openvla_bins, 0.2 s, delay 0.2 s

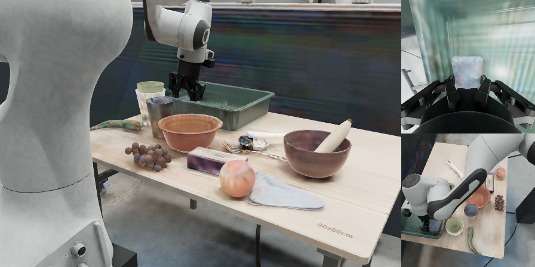R -59 -103 1226, -17 88 45, 79 39 -47, 59. Camera 363, 0 -94 -35

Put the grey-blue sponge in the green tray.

128 128 129 129 128 128 56
